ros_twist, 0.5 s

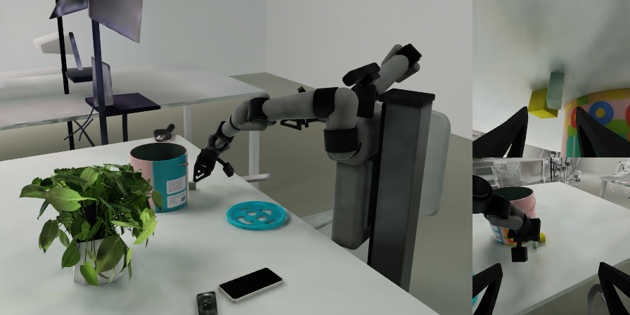R 402 -224 254, 78 61 -15, 62 -79 -1, 89. L 613 30 54, 49 14 -86, -49 86 -14, 42. Camera -660 1527 845, 55 -76 -34, -81 -59 0

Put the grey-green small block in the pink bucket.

right_twist: {linear: {x: 0.000, y: 0.000, z: 0.000}, angular: {x: 0.00, y: 0.00, z: 0.00}}
right_gripper: {position: 0.089}
left_twist: {linear: {x: 0.040, y: 0.021, z: -0.045}, angular: {x: 0.01, y: -0.02, z: 0.02}}
left_gripper: {position: 0.043}
